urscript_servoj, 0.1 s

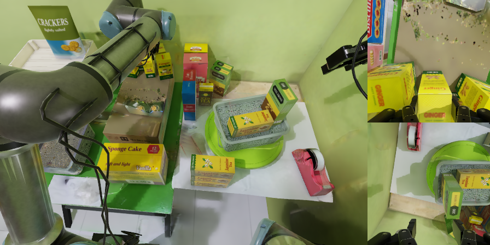R joints 63 -110 101 -99 -75 -39, 462 -313 424, 38 11 -92, -24 97 2, 57. L joints 76 -56 67 -109 -87 -22, 769 265 204, 14 2 -99, -14 99 0, 51. Camera 73 37 771, 53 6 -85, 5 -100 -4
servoj([1.0980, -1.9205, 1.7650, -1.7217, -1.3008, -0.6724]) # right
rq_move(88) # right
servoj([1.3276, -0.9756, 1.1756, -1.9029, -1.5241, -0.3811]) # left
rq_move(107) # left

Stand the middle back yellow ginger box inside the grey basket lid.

rq_move(90) # right
servoj([1.3356, -0.9386, 1.1244, -1.8854, -1.5257, -0.3728]) # left
rq_move(106) # left
